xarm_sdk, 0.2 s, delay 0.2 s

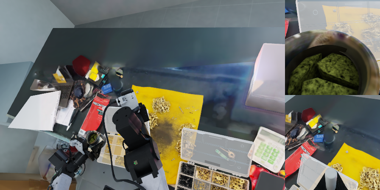R 428 167 346, 57 68 -46, 62 -72 -30, 5. L 252 399 127, 87 -16 -47, -12 -99 11, 71. Camera 322 -140 875, 25 43 -87, 30 -89 -35
right.set_servo_cartesian([428.0, 167.3, 346.1, -146.8, -56.8, 12.0])
right.set_gripper_position(49)
left.set_servo_cartesian([251.6, 399.4, 126.7, 166.4, -60.9, 5.1])
left.set_gripper_position(644)

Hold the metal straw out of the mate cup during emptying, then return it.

right.set_servo_cartesian([428.1, 167.4, 346.2, -146.7, -56.8, 12.0])
right.set_gripper_position(0)
left.set_servo_cartesian([233.5, 482.2, 141.5, 178.1, -60.2, 15.8])
left.set_gripper_position(271)
